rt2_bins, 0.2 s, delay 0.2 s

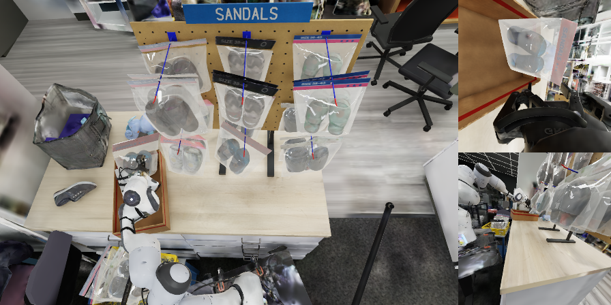R 795 256 227, 79 -12 -60, 59 -14 80, 75. Camera 10 -1 1447, 48 -12 -87, -35 -94 -6

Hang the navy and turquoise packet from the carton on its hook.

0 146 120 127 128 117 127 38
